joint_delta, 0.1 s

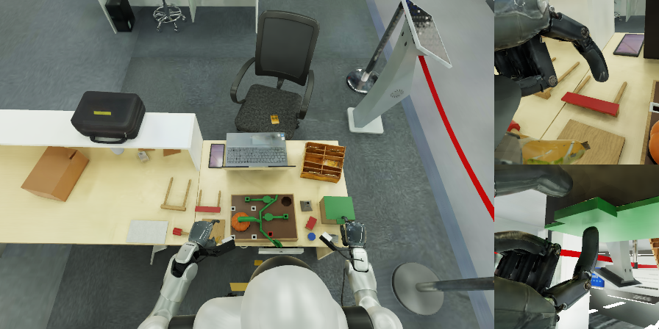R joints -1 -20 -2 -74 68 -35 -4, 377 -401 90, 72 -2 -69, 69 -3 72, 32, tips 27 107 127, 18 146 136, 2 107 74, -20 110 78, -39 109 74. L joints -5 17 -19 -119 -51 -28 17, 342 173 180, 17 -35 -92, -98 -7 -16, 56, tips 55 -102 121, 63 -164 129, 28 -105 68, 7 -114 72, -12 -119 68. Camera 79 48 1291, 46 -1 -89, -4 -100 -1

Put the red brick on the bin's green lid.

R514500497487500500501498i500500500m500500500 L500500500500500500500503t500499500i500501500
